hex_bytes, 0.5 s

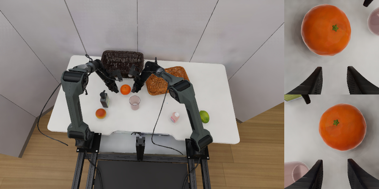R -41 954 537, -48 86 -18, 18 30 94, 32. L -157 955 533, 43 87 -23, 29 -37 -88, 32. Camera 1021, 1 89 46, 100 -1 0

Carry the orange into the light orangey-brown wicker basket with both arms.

7DC8398DE800800800B0F8137C38DA800800800B15
